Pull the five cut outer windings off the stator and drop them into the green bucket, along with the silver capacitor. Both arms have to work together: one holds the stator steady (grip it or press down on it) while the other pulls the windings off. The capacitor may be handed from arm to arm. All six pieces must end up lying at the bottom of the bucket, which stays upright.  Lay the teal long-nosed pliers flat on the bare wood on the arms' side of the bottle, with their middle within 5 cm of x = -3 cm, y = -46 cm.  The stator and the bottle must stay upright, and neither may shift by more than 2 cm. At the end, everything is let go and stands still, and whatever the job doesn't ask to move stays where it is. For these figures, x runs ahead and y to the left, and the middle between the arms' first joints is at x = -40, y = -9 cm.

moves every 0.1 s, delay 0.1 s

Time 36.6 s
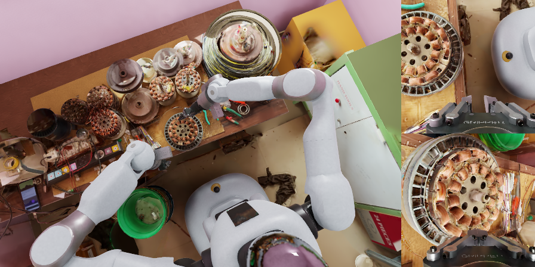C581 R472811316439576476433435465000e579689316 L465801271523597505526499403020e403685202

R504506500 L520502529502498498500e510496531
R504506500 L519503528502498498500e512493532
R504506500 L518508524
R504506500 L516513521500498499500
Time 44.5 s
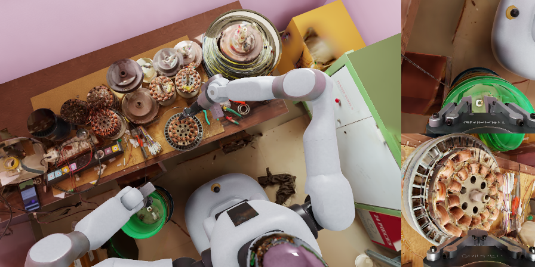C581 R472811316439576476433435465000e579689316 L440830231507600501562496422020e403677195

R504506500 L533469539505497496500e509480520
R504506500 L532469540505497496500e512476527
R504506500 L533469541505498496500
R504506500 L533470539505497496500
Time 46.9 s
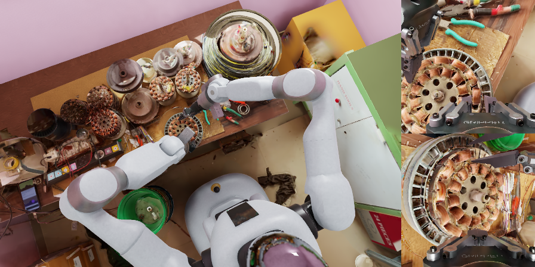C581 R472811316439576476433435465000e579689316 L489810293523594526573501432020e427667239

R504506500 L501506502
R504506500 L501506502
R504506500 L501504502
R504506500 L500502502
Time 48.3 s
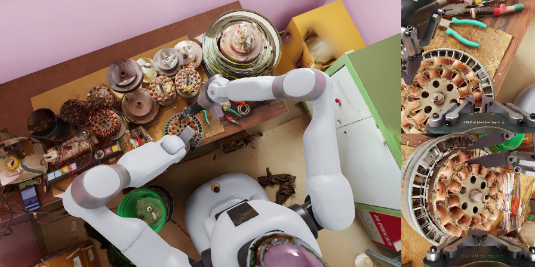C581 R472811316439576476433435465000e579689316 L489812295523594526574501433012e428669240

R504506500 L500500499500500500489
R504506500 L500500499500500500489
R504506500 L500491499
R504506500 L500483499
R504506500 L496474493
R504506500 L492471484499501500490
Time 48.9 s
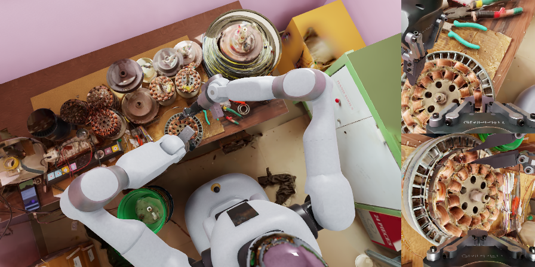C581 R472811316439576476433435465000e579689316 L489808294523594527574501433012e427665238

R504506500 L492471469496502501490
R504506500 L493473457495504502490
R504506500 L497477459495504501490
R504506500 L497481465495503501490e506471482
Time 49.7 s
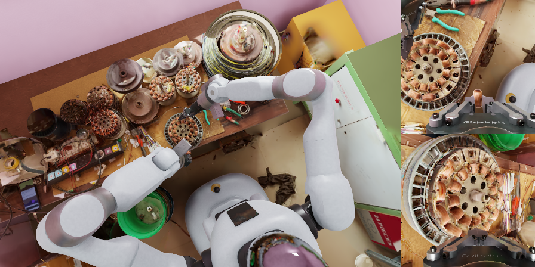C581 R472811316439576476433435465000e579689316 L485793276522596519570498429012e425649224

R504506500
R504506500
R504506500
R504506500
R504506500 L485512499499497500490e493508499
R504506500 L445545491496489502490e477530494
R504506500 L394588462491481505490e460556485
R504506500 L422564467492486505490e473539488
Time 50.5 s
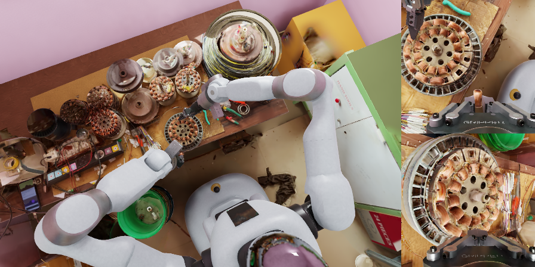C581 R472811316439576476433435465000e579689316 L470805273519597518577497436012e420656222

R504506500 L410575431488486507490e474544481
R504506500 L388595384484486510490e469557468
R504506500 L413573395484488509490e478542476
R504506500 L440547404487493507490e487530478
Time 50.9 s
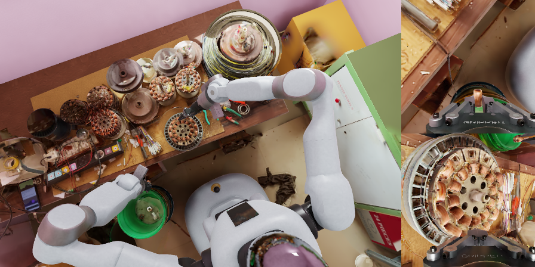C581 R472811316439576476433435465000e579689316 L432838238506600502588496453012e408676213

R504506500 L451533424491497506490e490523480
R504506500 L467522436491496504490e493515486
R504506500 L493504492
R504506500 L499500505
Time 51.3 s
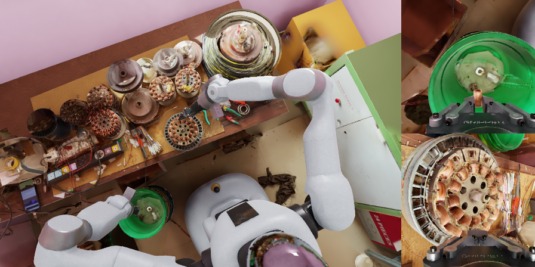C581 R472811316439576476433435465000e579689316 L417849213499600490591496458012e404684207

R504506500
R504506500
R504506500
R504506500
R504506500
R504506500
R504506500
R504506500
R504506500 L500500499500500500514
R504506500 L500500499500500500508
R504506500 L500500499500500500505
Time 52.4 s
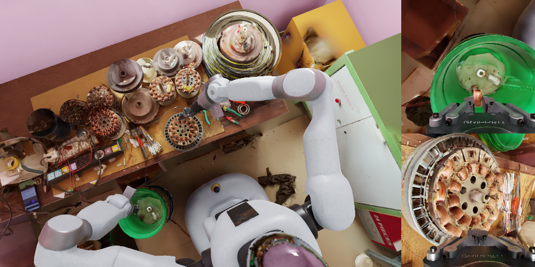C581 R472811316439576476433435465000e579689316 L416849214499600491591497458017e404684207

R504506500
R504506500
R504506500
R504506500 L507493508502500500500
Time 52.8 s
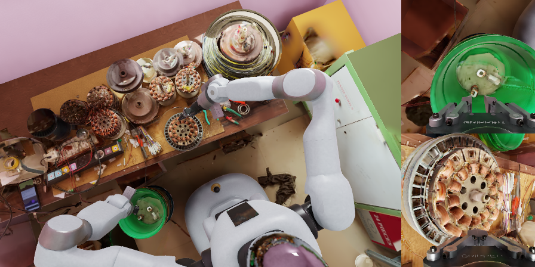C581 R472811316439576476433435465000e579689316 L416849214499600491591497458020e404684207

R504506500 L515486517503499500500
R504506500 L526478527504498499500
R504506500 L532473533505498498500
R504506500 L535471536506498498500
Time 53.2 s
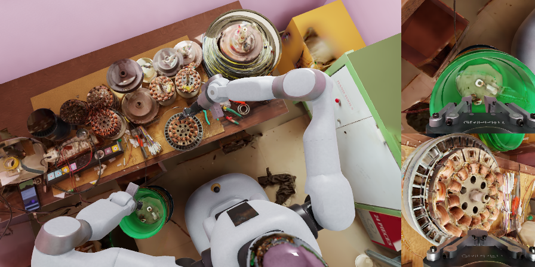C581 R472811316439576476433435465000e579689316 L423843222500600496592498460020e404680206

R504506500 L535471535505498498500
R504506500 L536470535505498498500
R504506500 L535470536506498498500e508481511
R504506500 L535470535506498498500e510481514
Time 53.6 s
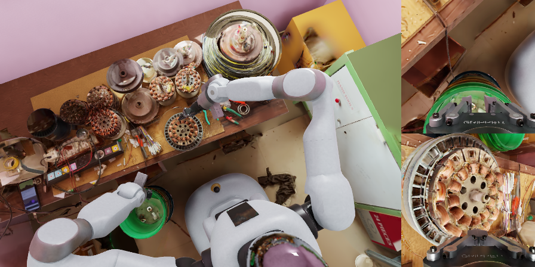C581 R472811316439576476433435465000e579689316 L436831237502600504593499464020e406673206

R504506500 L534470536506498499500
R504506500 L535471536506498498500
R504506500 L535471535505499498500
R504506500 L533471534505499499500e512484516
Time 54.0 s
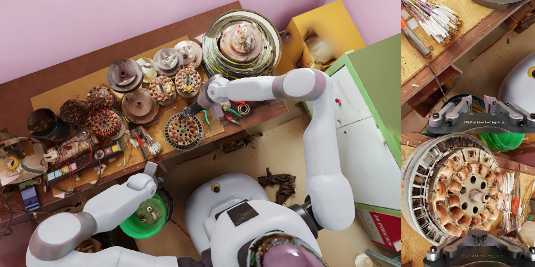C581 R472811316439576476433435465000e579689316 L450819252504599512595500468020e409667210

R504506500 L534470535506498499500e514483518
R504506500 L534470536506498498500
R504506500 L534470536506498498500
R504506500 L529477533505499499500
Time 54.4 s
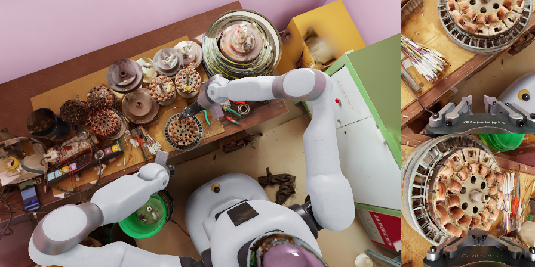C581 R472811316439576476433435465000e579689316 L463807266506598520596500472020e414662216

R504506500 L526484528505499499500
R504506500 L521488524504498499500
R504506500 L521493524504499499500
R504506500 L523498528504499500500
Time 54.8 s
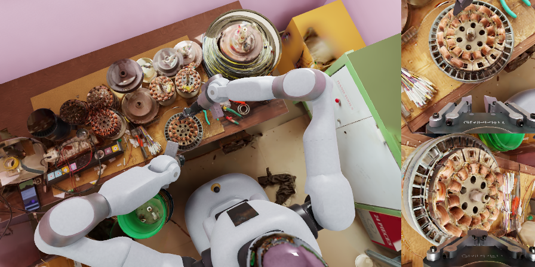C581 R472811316439576476433435465000e579689316 L474801277507596526597500474020e418660222

R504506500 L522500526503498500500
R504506500 L522500527504498499500
R504506500 L522501528504498499500
R504506500 L521502526504498499500
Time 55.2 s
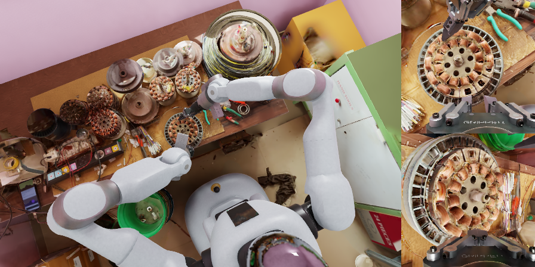C581 R472811316439576476433435465000e579689316 L483801287507595531597500477020e423663232

R504506500 L518506526503499499500
R504506500 L515511523502499500500
R504506500 L512511522
R504506500 L509508517502499500500
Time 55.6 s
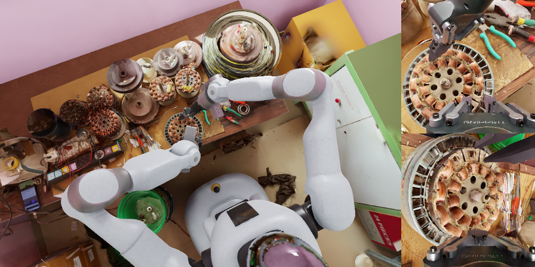C581 R472811316439576476433435465000e579689316 L491804296507594534598500478020e428667240

R504506500 L504509512
R504506500 L502511507
R504506500 L501510506
R504506500 L500508505e497512501
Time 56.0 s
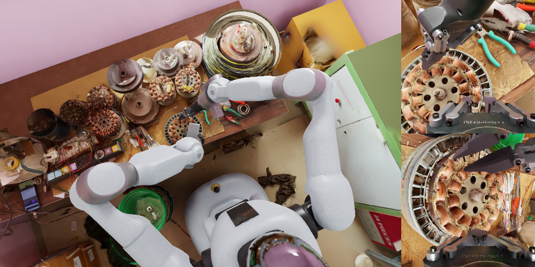C581 R472811316439576476433435465000e579689316 L493808300507593535598500479020e430671243

R504506500 L500507504e495512500
R504506500 L500506502
R504506500 L500505503
R504506500 L500505503
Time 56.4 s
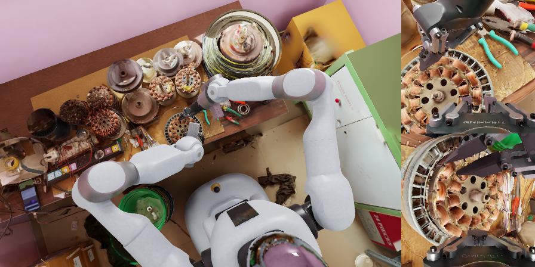C581 R472811316439576476433435465000e579689316 L493811301507593536598500479020e430675244

R504506500 L500505503
R504506500 L501503502
R504506500 L500502501e497505498
R504506500 Le496504498
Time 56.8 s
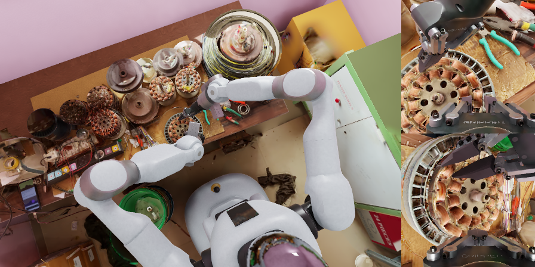C581 R472811316439576476433435465000e579689316 L493812302507593536598500479020e430676245

R504506500
R504506500
R504506500
R504506500
R504506500
R504506500
R504506500 L500500500500500500481
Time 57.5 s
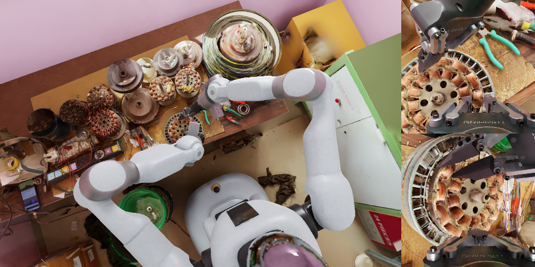C581 R472811316439576476433435465000e579689316 L493813302507593536598501479020e429677244

R504506500 L500500500500500500481
R504506500 L500500500500500500489
R504506500 L500500500500500500489
R504506500 L500500500500500500489
R504506500 L500491500
R504506500 L500482500
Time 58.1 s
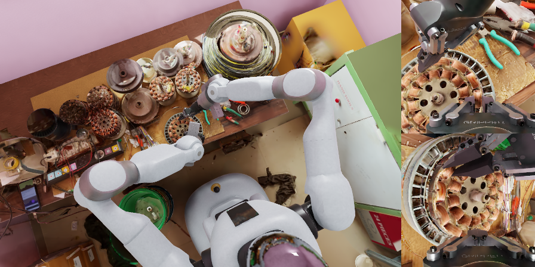C581 R472811316439576476433435465000e579689316 L493812302507593535598501479012e429677244

R504506500 L499473492
R504506500 L498471481
R504506500 L496471467496503502490
R504506500 L495472458493506503490
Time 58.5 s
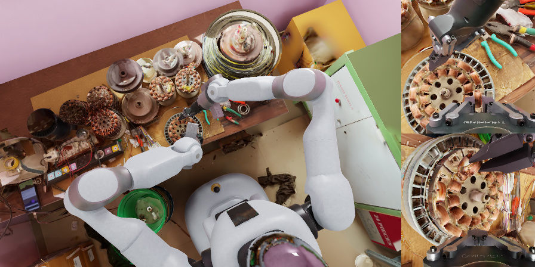C581 R472811316439576476433435465000e579689316 L491802297506594535598501479012e426670239

R504506500 L495476463494506503490
R504506500 L494481468495505503490
R504506500 L497490481497503502490
R504506500 L500497492
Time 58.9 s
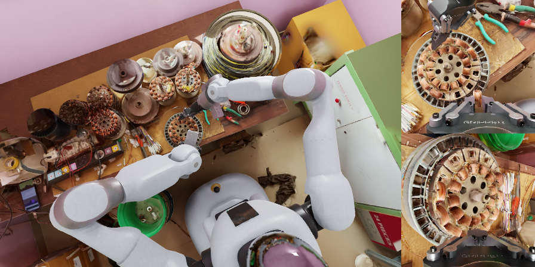C581 R472811316439576476433435465000e579689316 L488793285504596528596504471012e424660232

R504506500 L501501496
R504506500 L500501497
R504506500 L500501498
R504506500 L500501498
R504506500
R504506500
R504506500
R504506500
R504506500
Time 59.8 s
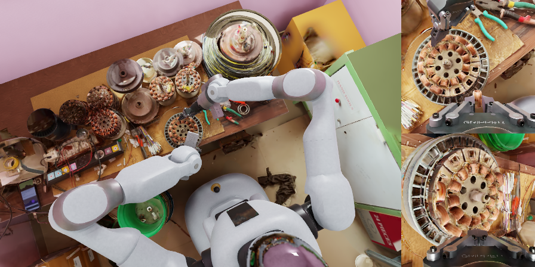C581 R472811316439576476433435465000e579689316 L488793283504596527596504471012e423660230

R504506500 L491507498499498499490e495505497
R504506500 L465529490497492499490e482517487
R504506500 L430559471494486500490e468534474
R504506500 L406584440490482500490e460545460
R504506500 L400597401485481500490e461549449
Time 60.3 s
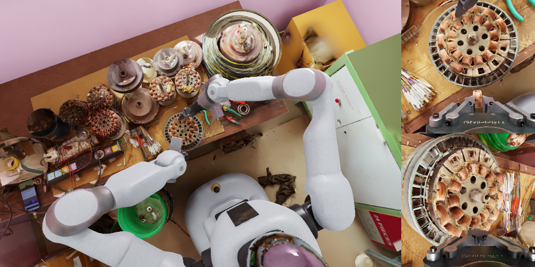C581 R472811316439576476433435465000e579689316 L469809275502598522599502483012e416668224

R504506500 L441559430490488501490e478529468
R504506500 L450554413489490501490e483527465
R504506500 L448560384487491500490e481531452
R504506500 L460546399486492501490e488523466
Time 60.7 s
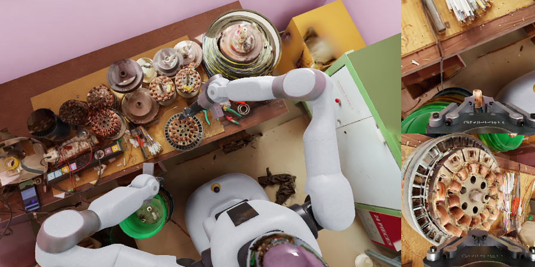C581 R472811316439576476433435465000e579689316 L442837239499600505600501500012e405682208

R504506500 L480526426491495500490e493514475
R504506500 L485519445495497500490e495510478
R504506500 L489514453494497500490e497507486
R504506500 L497503496
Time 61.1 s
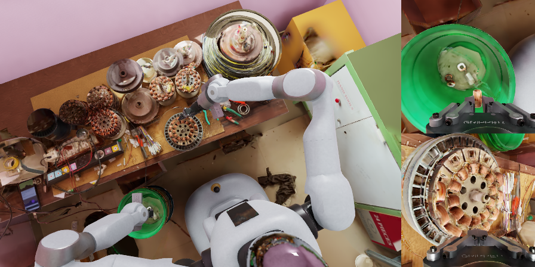C581 R472811316439576476433435465000e579689316 L433849206500600490600501507012e401689196

R504506500 L497500505
R504506500 L498500503
R504506500 L498500502
R504506500 L499500502
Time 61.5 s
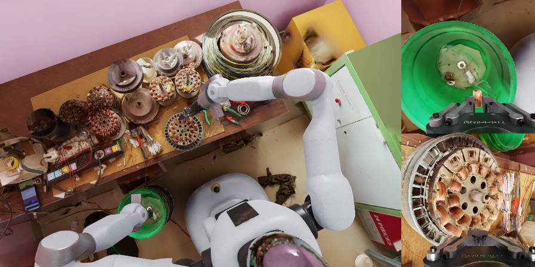C581 R472811316439576476433435465000e579689316 L432849206500600490600501507013e401689195

R504506500
R504506500
R504506500
R504506500
R504506500 L499500500500500501514
R504506500 L499500500500500500508
R504506500 L501500500500500500505
R504506500
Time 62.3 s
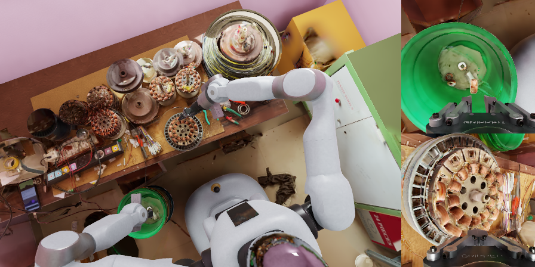C581 R472811316439576476433435465000e579689316 L432849206499600491600501507020e401689195

R504506500
R504506500
R504506500 L507493510502499500500
R504506500 L513486520503498500500
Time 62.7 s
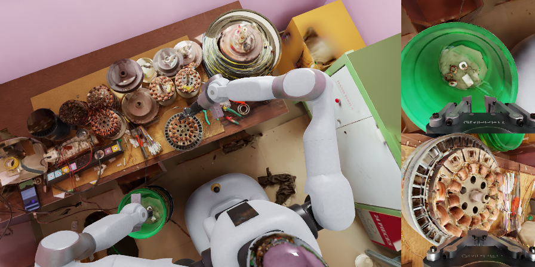C581 R472811316439576476433435465000e579689316 L432849206499600491600502507020e401689195

R504506500 L522477534505498500500
R504506500 L526472540506498501500
R504506500 L530469544507498501500
R504506500 L529469543507498500500
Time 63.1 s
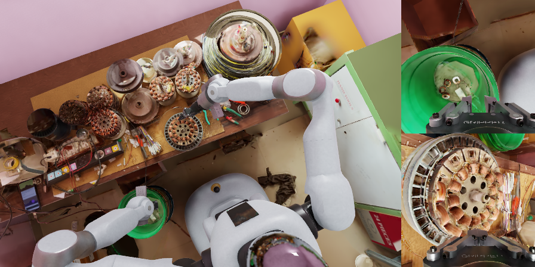C581 R472811316439576476433435465000e579689316 L440840220497600498599503512020e402685197

R504506500 L529470543507498500500
R504506500 L528470543506498501500
R504506500 L529469542506498501500
R504506500 L527469543507498501500
